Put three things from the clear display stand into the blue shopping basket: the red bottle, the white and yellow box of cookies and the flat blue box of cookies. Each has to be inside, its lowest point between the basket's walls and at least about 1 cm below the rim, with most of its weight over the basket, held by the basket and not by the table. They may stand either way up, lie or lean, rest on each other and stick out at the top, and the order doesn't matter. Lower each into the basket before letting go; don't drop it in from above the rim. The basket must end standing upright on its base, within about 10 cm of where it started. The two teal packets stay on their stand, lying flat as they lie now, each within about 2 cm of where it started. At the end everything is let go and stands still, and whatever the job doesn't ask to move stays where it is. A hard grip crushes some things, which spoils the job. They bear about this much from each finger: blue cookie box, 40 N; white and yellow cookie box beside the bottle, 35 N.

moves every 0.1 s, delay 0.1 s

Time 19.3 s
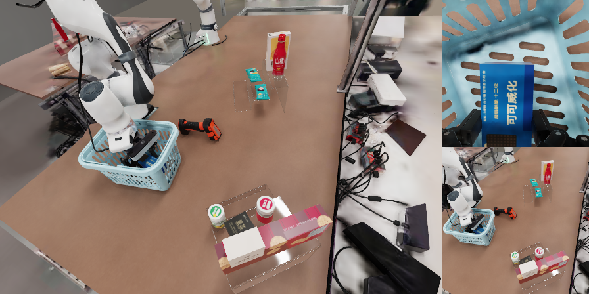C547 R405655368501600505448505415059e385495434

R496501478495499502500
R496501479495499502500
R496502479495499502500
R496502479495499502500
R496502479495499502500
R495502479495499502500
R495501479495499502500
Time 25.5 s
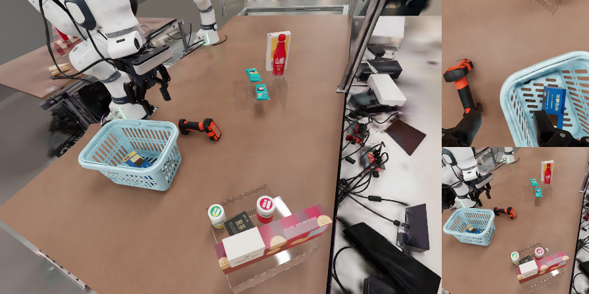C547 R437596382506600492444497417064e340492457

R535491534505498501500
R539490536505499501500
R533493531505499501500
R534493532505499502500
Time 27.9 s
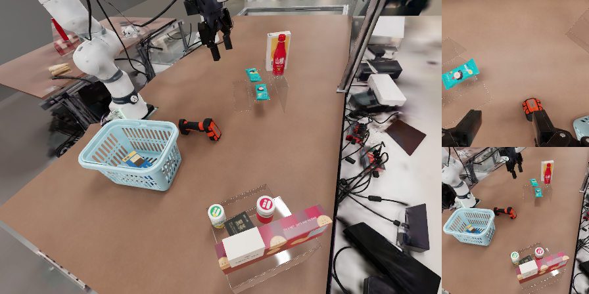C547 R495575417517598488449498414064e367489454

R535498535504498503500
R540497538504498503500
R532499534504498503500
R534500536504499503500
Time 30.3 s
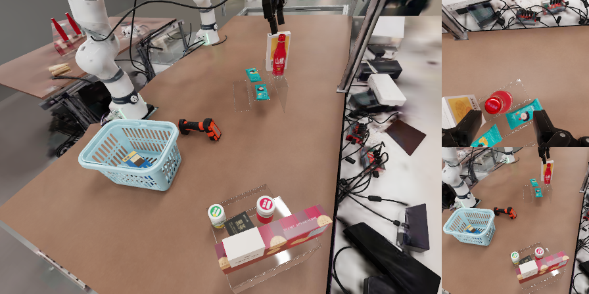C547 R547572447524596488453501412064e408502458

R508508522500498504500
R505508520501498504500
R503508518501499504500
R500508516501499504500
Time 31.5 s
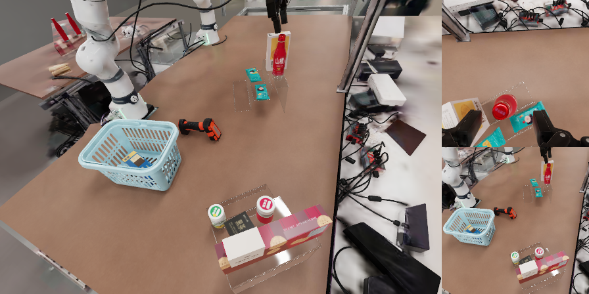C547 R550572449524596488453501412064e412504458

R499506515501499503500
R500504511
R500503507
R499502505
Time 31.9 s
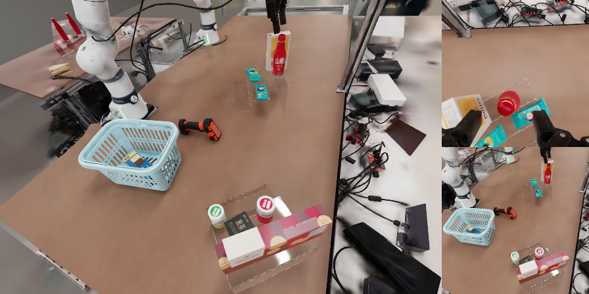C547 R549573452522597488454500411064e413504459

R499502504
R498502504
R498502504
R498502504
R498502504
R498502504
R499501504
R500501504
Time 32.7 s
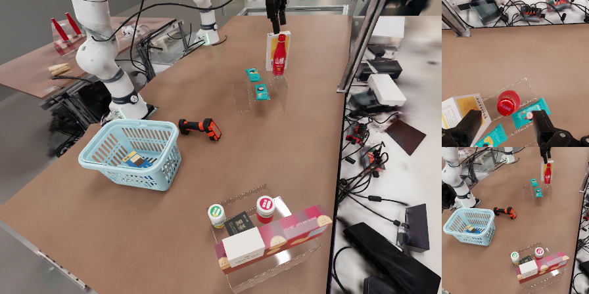C547 R549574452521597488454499411064e413505459

R500501504
R500501504
R500500503
R500500503
R503514502
R505528501
R507537500
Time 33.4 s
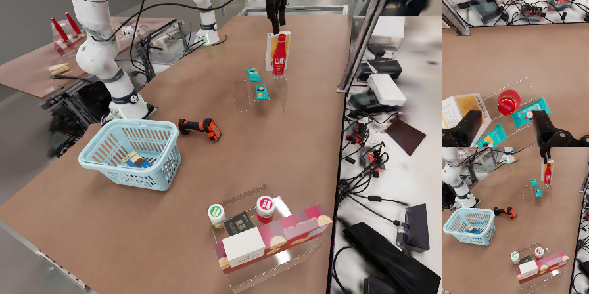C547 R549575452521597488454499411064e413505459

R509540499
R509532499
R507523498
R505512497501500497460
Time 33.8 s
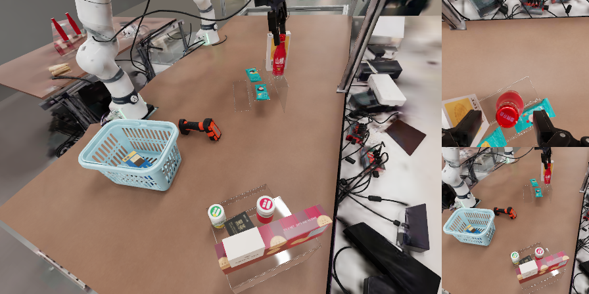C547 R551585453518598488454498411064e417508459

R503504497501500497460
R501501497501500497460
R501500498501500497460
R501500498501499497460
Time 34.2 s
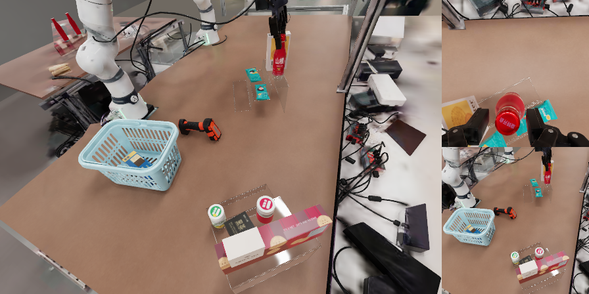C547 R552587452518598488454498411044e418508459

R501500498501499497460
R501500498501499497467
R500500498501499497472
R500501498501499497472
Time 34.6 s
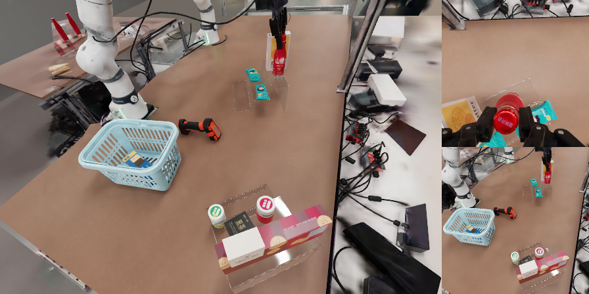C547 R552587452519597488454498411028e418508459

R499501498500500498473
R499501498
R499501498
R499501498
R499501498
R499501498
R498491498
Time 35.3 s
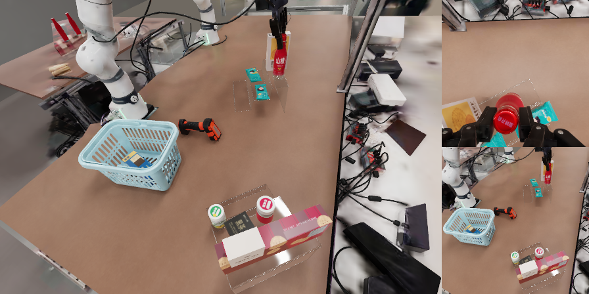C547 R552587452520597488454499411028e417508459

R497481498
R488469495
R480458491
R479464492
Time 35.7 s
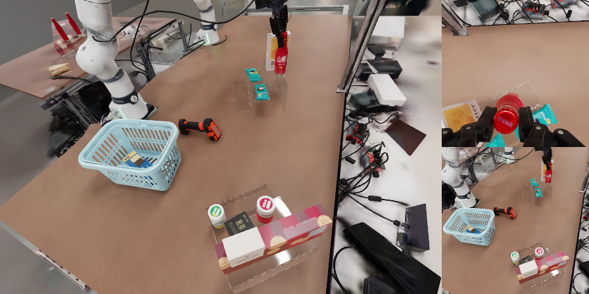C547 R553584451523597488453500411028e416507459

R480475494501499503490
R483488498501498504490
R487496501500498504490
R489499502500497504490
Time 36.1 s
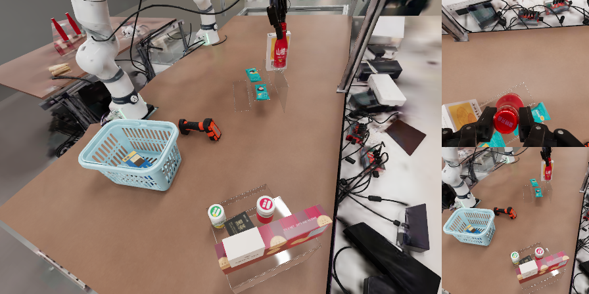C547 R550576449524596488452501412027e412504458

R490499503500497504490
R491497503500497504490
R492495503500497503490
R492495503500497503490
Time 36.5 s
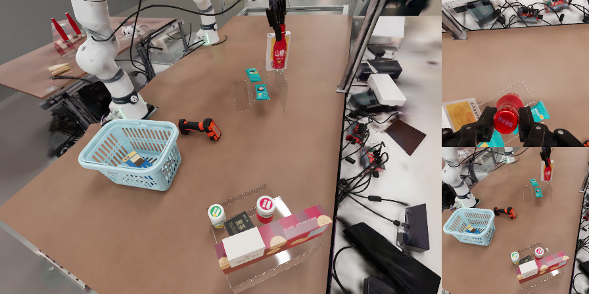C547 R549577449523596488452501412027e412504458

R492495503500497503490
R492495503500497503490
R493494503500497503490
R493495503501498503490
R495495503
R496497503
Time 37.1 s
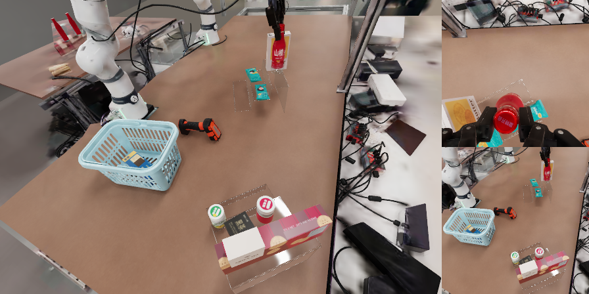C547 R548577448523597488453500412027e411503458

R497498503
R497498503
R497498503
R497498503
R497498503
R497498503
R498498503
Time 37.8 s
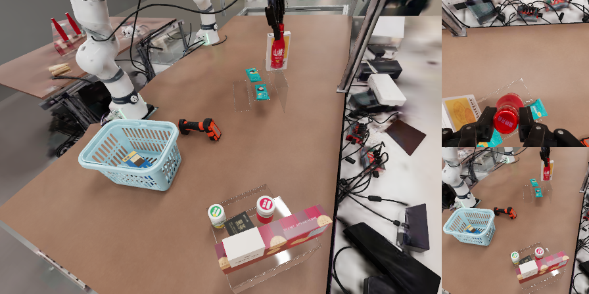C547 R548577449522597488454500411027e411503458

R500498502
R501498501
R502499501
R503499501
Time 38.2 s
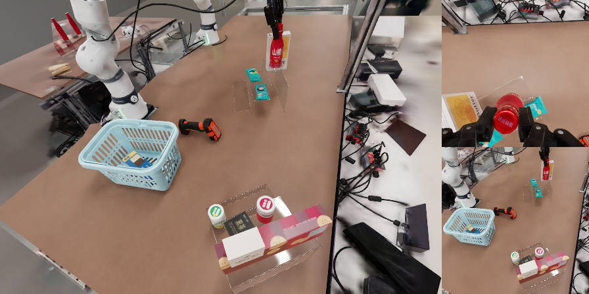C547 R547576449521597489454500411027e410503458

R503500500
R491499492
R478498483500501500490
R476498481
R467497477500502500490
R463497475500503499490
R458498473499503498490
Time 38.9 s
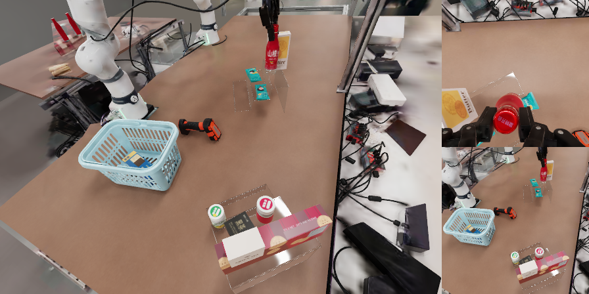C547 R540575444519597489453499412027e406500457

R468500479499502497490
R467500477499502497490
R466500476499502497490
R463500471499502497490
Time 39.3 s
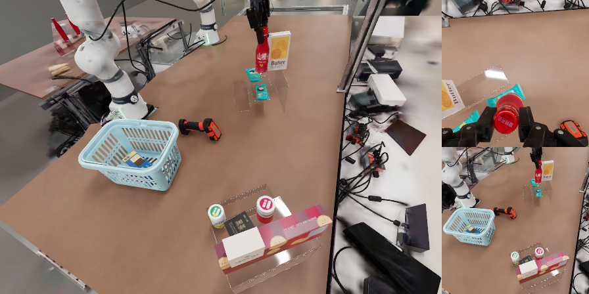C547 R530574438518598488450499413027e396495456

R472500476499501496490
R470500475499501496490
R469500475499502496490
R464500472499502496490
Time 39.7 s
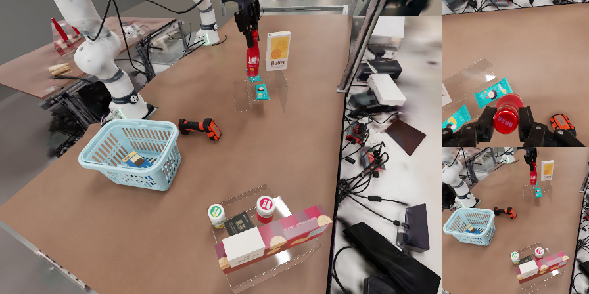C547 R520573431518598488449499414027e388492455

R473499477498502496490
R471498476498502496490
R469498474498502496490
R465498470498502496490
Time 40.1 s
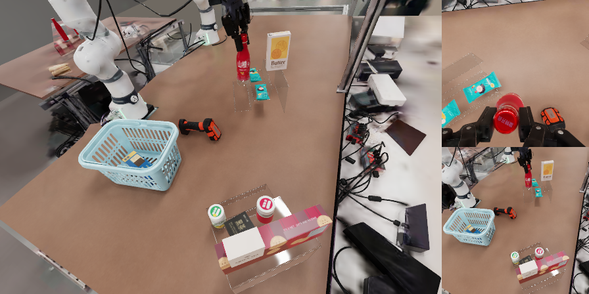C547 R510573425518598488447500415027e379490454

R473499474497501496490
R472498473497501496490
R470498472497501497490
R466498468497502497490
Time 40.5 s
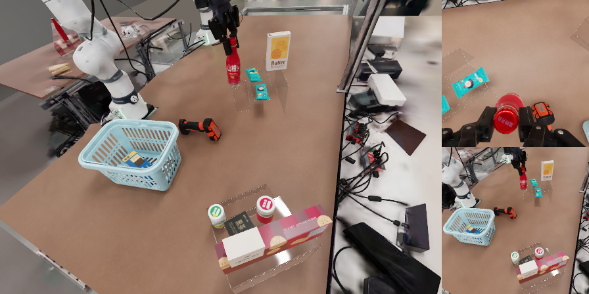C547 R500572419518598489445500416027e371489454

R474498473496501497490
R471498472496502497490
R469497471496502497490
R465497468496502497490
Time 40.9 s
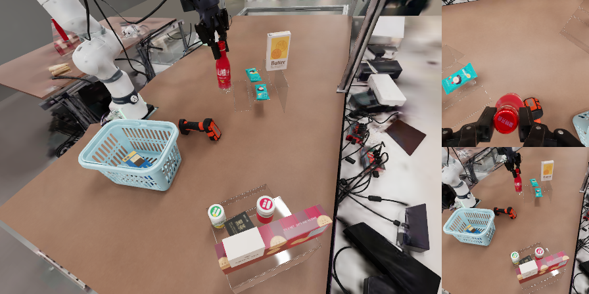C547 R491572413518598488443500418027e363489455

R473498472496501497490
R471497471497501497490
R469497471497502497490
R465497467496502497490
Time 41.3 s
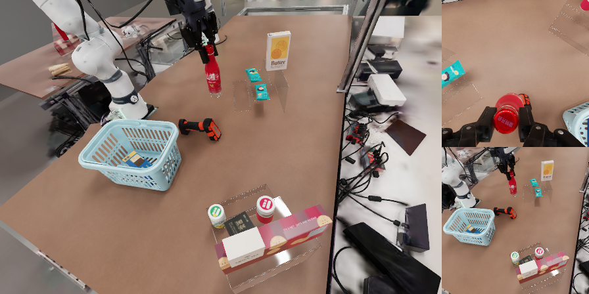C547 R482571406518598488442501419027e355489455

R472498472496502497490
R469497472496502498490
R468497472496502498490
R463497468496502498490
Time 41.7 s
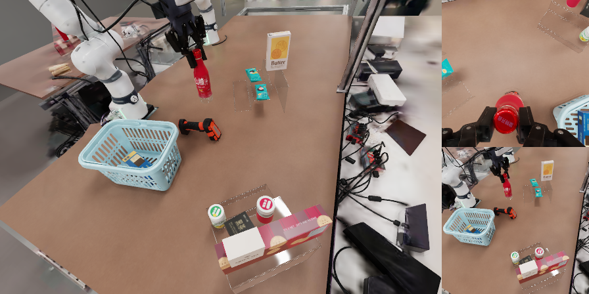C547 R474570400519597487440501420027e349490456

R470497473497501498490
R468497472497501499490
R466497471497502499490
R461497468497502500490
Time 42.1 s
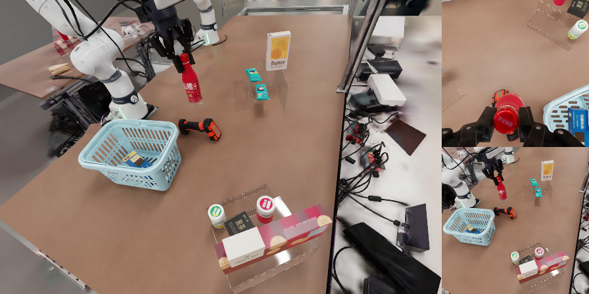C547 R463570393520597486439501421027e342492458

R469497474497502500490
R467497473497502500490
R465497472496502500490
R460497468496502500490
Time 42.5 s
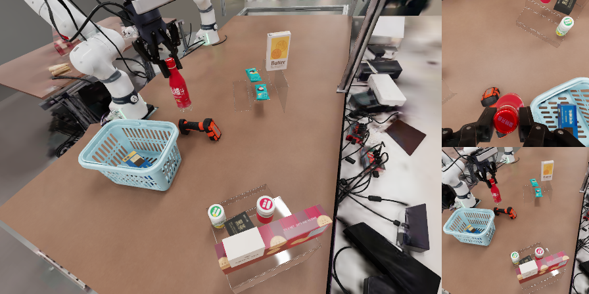C547 R454569386520597486437501422027e337493460

R468498474497502500490
R466499473497502499490
R465500472497502500490
R460501468497503500490
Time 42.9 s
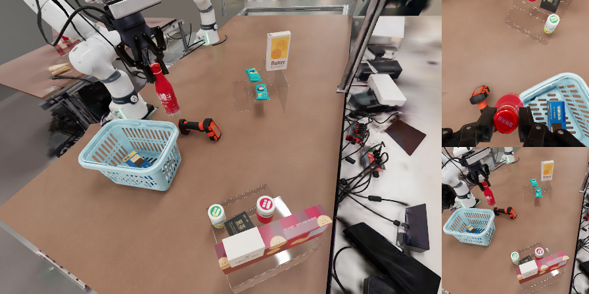C547 R445568380520597485435501424027e332495462

R468501474497502500490
R470511476497502500490
R472521478497502500490
R471530476497502500490
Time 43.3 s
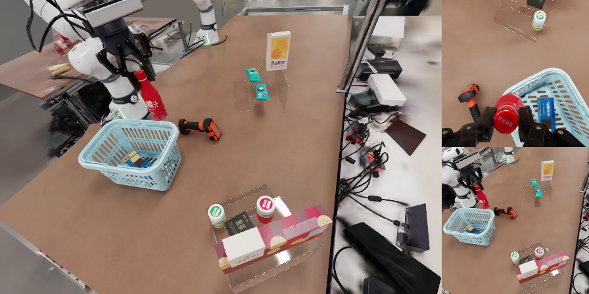C547 R436569374520597484434501425027e329497463

R479539478496501500490
R488544481496501499490
R495548486496500499490
R499536488496500499490
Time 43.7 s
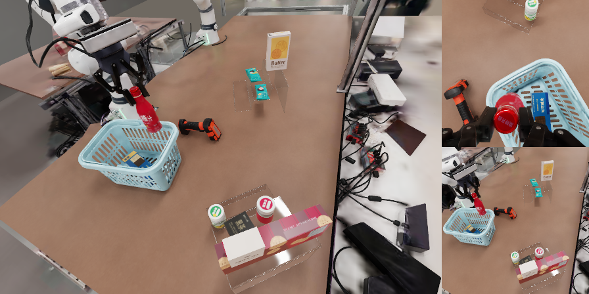C547 R428581371519597485433502426027e328497464

R501537487496500499490
R501539486495500499490
R501545485495500500490
R500537486496500500490
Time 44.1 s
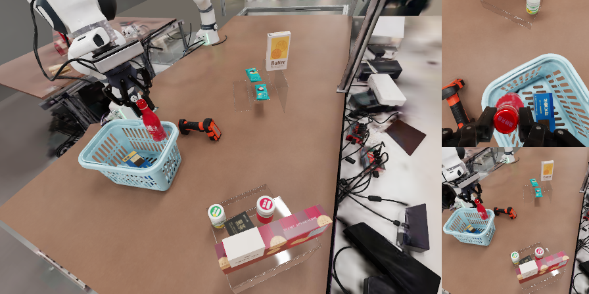C547 R428592371520597485433502426027e330496463

R500539486496500500490
R501541485496500500490
R501544486495500500490
R500538487496500500490
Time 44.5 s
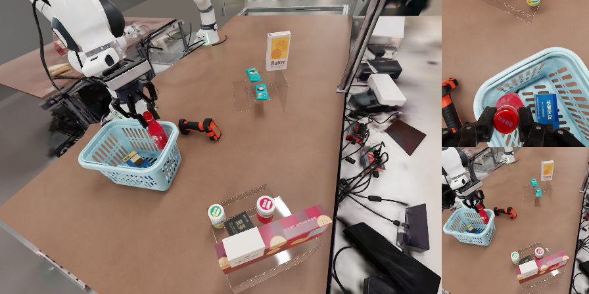C547 R428603371520597485433502426027e334494460

R500534487496500500490
R501529487496500500490
R502525487496500500490
R502522489496499500490
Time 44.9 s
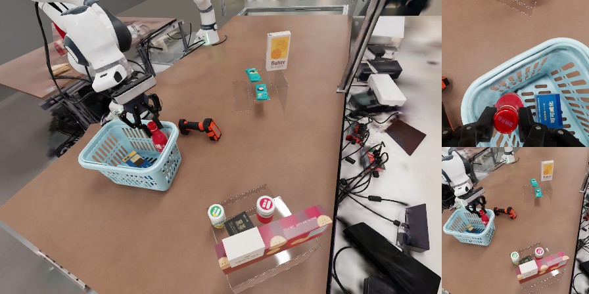C547 R427613371519597484432501427027e340492456

R503519489496499500490
R504516490496499499490
R504513490497499499490
R504512491497499499490
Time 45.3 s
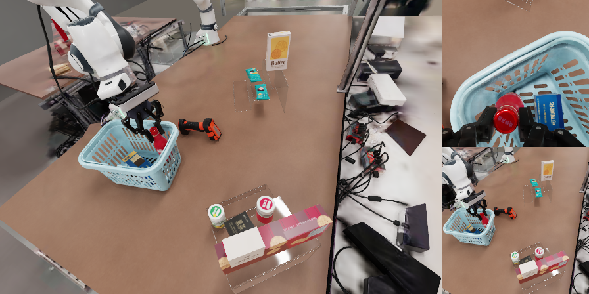C547 R427619370518597484432500427027e345491454

R504511491497499499490
R505511492497499498490
R505509492497499498490
R505506492497499498521
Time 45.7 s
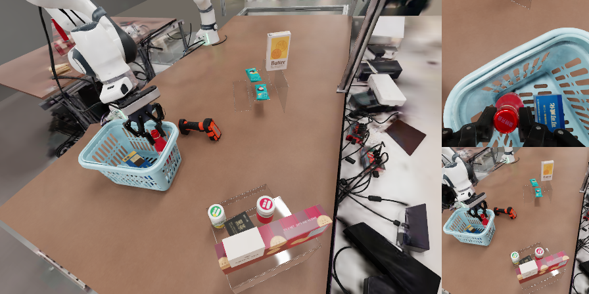C547 R427621370518597484432500426027e347491452

R505503493497499498521
R505502493497500498521
R505501493497500498516
R505502494498500499509
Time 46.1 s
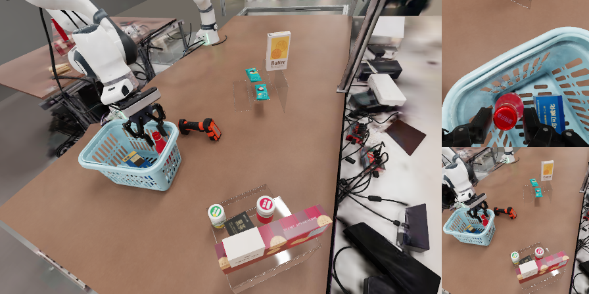C547 R427622369518597483433500426043e348490452

R504502494
R504502494
R504502494
R504502494
R504502494
R504502494
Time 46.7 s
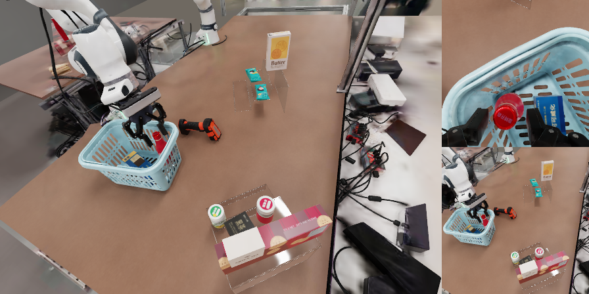C547 R427622369518597483433500426048e348490451

R503501495
R502500496
R501499496
R500498497
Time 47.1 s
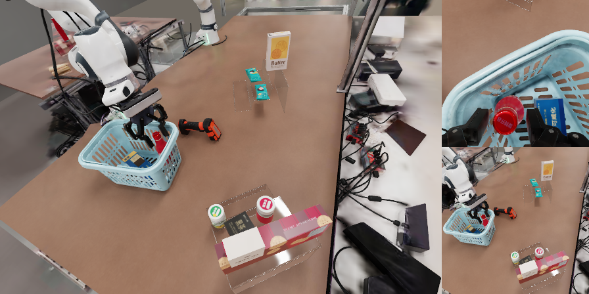C547 R428623369519597482433500426048e349490450

R500498497
R500498497
R500498497
R500498497
R500498497
R500498497
R500498498
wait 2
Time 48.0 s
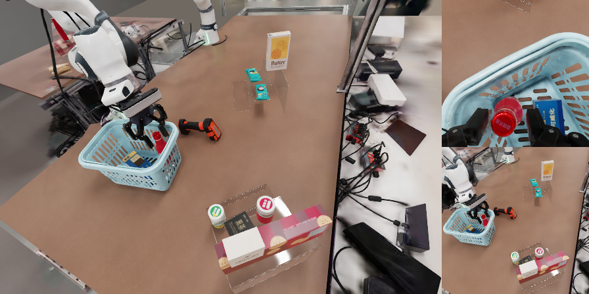C547 R428623368519596482433499426048e349490450

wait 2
R495486507
R490471514
R496450516500500500516
R503432516500499499516
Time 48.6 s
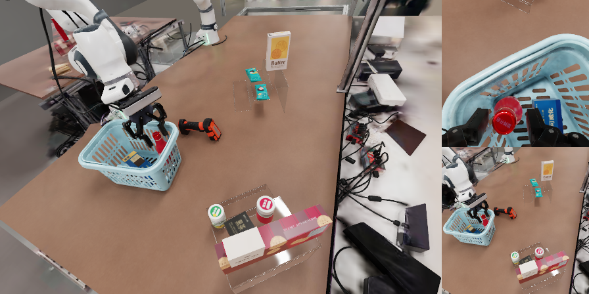C547 R428620368518597481433498426049e347491452

R514436521500498498514
R521449528500497499507
R525465535501497500500
R520480531502498501500
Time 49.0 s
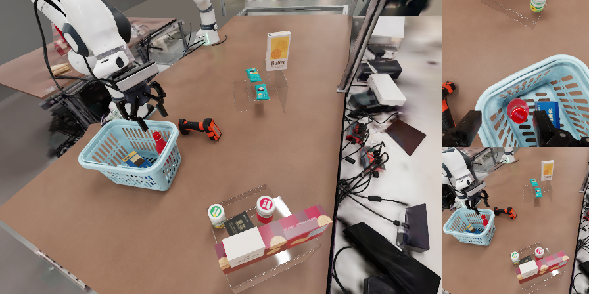C547 R433604372520596480435498424064e337493459

R523486532503497501500
R526488533504497501500
R530487537504497501500
R524489531503498501500
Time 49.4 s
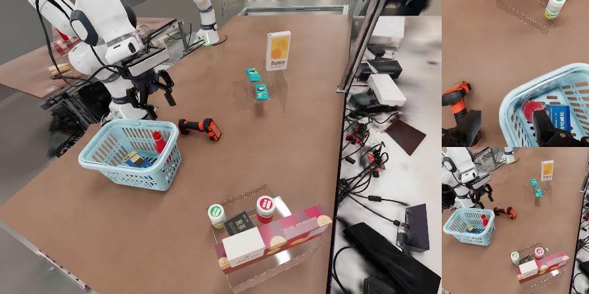C547 R441600379521596481439497421064e335494459

R525490532503498501500
R526490533503497501500
R530490536503497502500
R524492529503498502500
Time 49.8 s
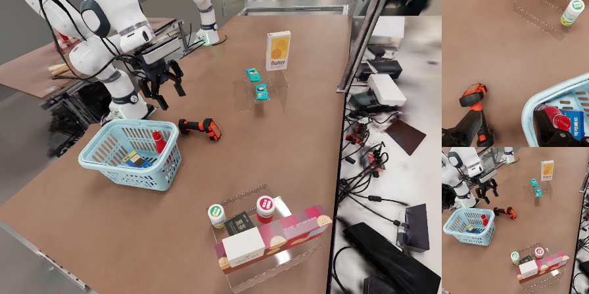C547 R449597386523596481442498419064e336493458

R526492529503498503500
R527492530503497503500
R531491534503497503500
R525493529503498503500
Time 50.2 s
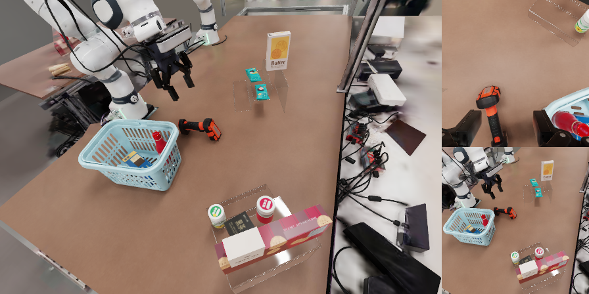C547 R458594395523596482446498416064e339492457

R526494530503498503500
R527493530503497503500
R531492534503497503500
R525493529503498503500
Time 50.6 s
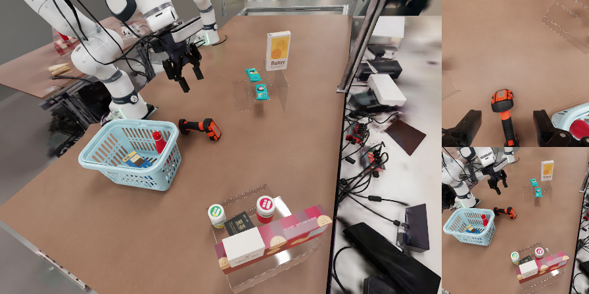C547 R467591402524596483449498414064e344491456

R526493530503498503500
R528493531503497503500
R531492534503497503500
R525494529503498503500
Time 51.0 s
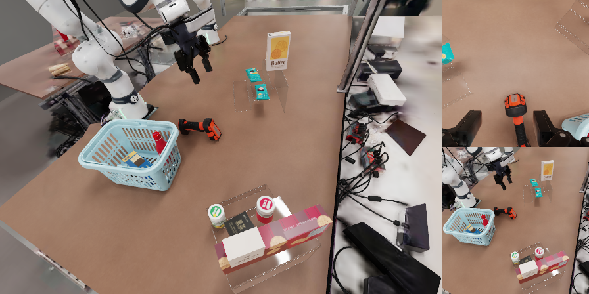C547 R476589409525596484453498412064e349490455

R526494530503497503500
R528493531503497503500
R531492535504497503500
R524494530503498503500
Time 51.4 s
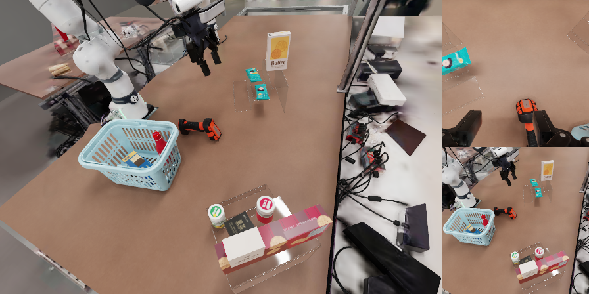C547 R485586416525596485457498410064e354489455

R526494531503498504500
R528494532503497504500
R532492536503496504500
R525494530503497503500
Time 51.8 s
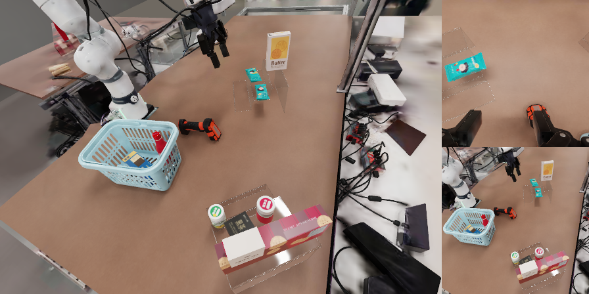C547 R493584424525596486460498408064e361489455

R526494531503497503500
R528494532504497503500
R531492536504497504500
R525494531504498504500
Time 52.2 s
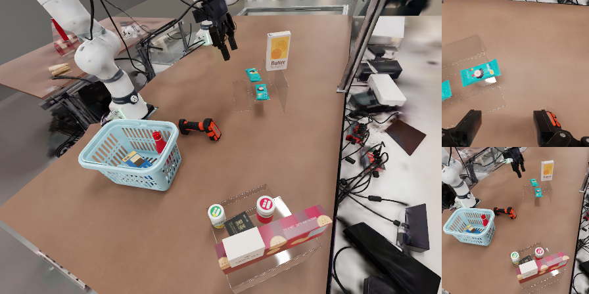C547 R502581431526596488464498407064e367489455

R527495532503497504500
R529496534503497504500
R532495538503496503500
R526497532504497503500
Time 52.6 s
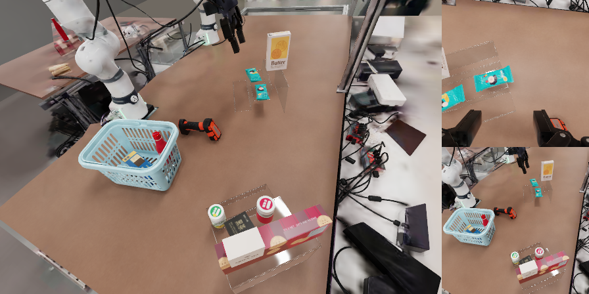C547 R510579437526596488467497405064e374489455

R527498533504497503500
R528499534504497504500
R532498537503496504500
R526499533503497504500
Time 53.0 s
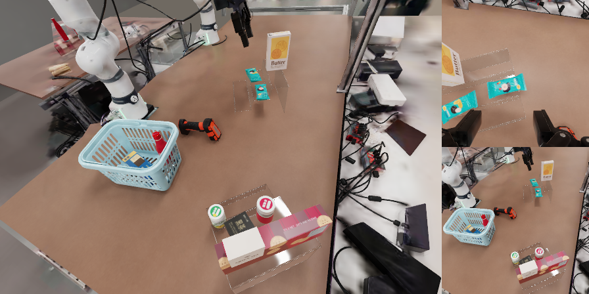C547 R520578445526596490472497404064e382491457

R528500534504497504500
R529501535504497504500
R533501538504496504500
R526501533504497503500
